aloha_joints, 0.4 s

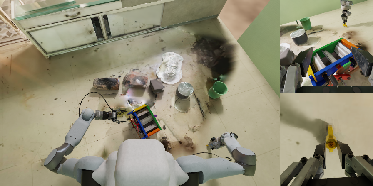R joints -42 17 -51 55 -29 29 -17, 189 -657 42, 0 0 -100, 89 45 0, 21. L joints 53 -39 1 -85 -31 -22 66, 370 95 319, 3 -97 -26, -99 1 -17, 71. Camera 46 15 1509, 41 -2 -91, 0 -100 2
[0.928, -0.686, 0.024, -1.490, -0.542, -0.390, 1.157, 0.70, -0.739, 0.299, -0.885, 0.963, -0.512, 0.500, -0.296, 0.21]

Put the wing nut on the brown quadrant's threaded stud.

[0.928, -0.686, 0.024, -1.490, -0.542, -0.390, 1.157, 0.71, -0.739, 0.299, -0.885, 0.960, -0.512, 0.502, -0.296, 0.08]
